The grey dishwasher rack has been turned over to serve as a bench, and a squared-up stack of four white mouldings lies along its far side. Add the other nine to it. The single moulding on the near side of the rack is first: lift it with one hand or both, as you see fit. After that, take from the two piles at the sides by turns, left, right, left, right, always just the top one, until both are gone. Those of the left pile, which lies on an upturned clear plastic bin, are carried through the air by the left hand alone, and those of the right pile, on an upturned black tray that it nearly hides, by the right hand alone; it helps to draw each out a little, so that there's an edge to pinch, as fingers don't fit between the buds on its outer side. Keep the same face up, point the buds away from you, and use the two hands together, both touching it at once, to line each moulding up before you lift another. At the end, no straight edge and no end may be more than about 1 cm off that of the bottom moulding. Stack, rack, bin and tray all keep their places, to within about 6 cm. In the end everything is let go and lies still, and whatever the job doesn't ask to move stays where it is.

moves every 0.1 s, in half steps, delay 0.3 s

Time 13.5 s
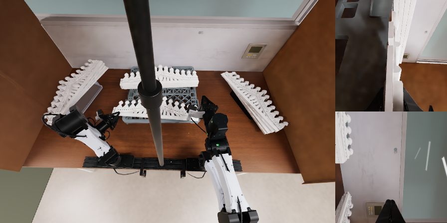C561 R546650351492495600502400495000 L427698351562506578502400506013

L502470494493500491490
L498444496495500488490
L494424498497498488490
L494412498493498485490
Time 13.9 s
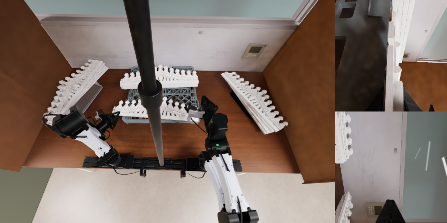C561 R546650351492495600502400495000 L428697351563507578502400507013

L494404498486498479490
L494400531489492487490
L493394565494484495490
L493426589491476491490
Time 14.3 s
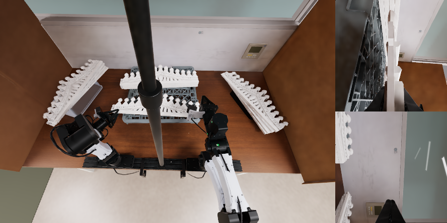C561 R546650351492495600502400495000 L429686350563506578496401511013

L486452599489466487490
L475472592489464485490
L472476599493466487490
L472472605501472490490
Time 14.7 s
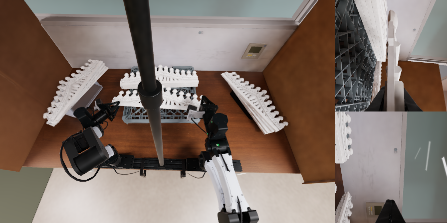C561 R546650351492495600502400495000 L434676357564506577498401510013

L475468606505478494490
L477468606510480497490
L481464606516482503490
L482462604518482505490
